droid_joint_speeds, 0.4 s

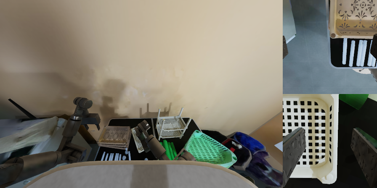R joints 132 -115 -115 -46 -16 97 101, 416 -52 98, 11 -25 -96, -92 -39 0, 49. L joints -118 -87 106 -108 -12 134 -20, 474 431 292, -1 2 -100, -1 -100 -2, 94. Torso joints 414. Base. Camera 54 -2 947, 83 0 -56, 0 -100 0

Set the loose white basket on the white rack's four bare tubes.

[0.05, 0.00, -0.03, 0.45, 0.05, -0.37, 0.14, 0.49, 0.00, 0.00, 0.00, 0.00, 0.00, 0.00, 0.00, 0.00, 0.000, 0.000, 0.000, 0.000]
